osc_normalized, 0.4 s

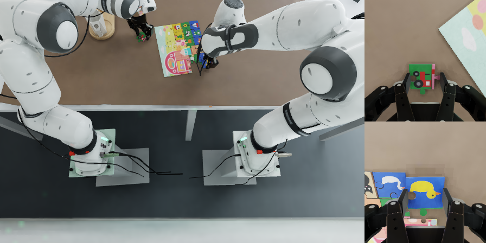R 368 -160 34, 0 15 -99, -98 -19 -2, 51. L 551 168 8, 0 0 -100, -45 -89 0, 57. Camera -250 -27 913, 33 -1 -94, 0 -100 1

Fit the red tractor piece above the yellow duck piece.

[-0.003, 0.004, -0.049, -0.167, -0.008, -0.001, 0.06, -0.001, 0.000, 0.052, 0.000, 0.000, 0.000, -0.12]
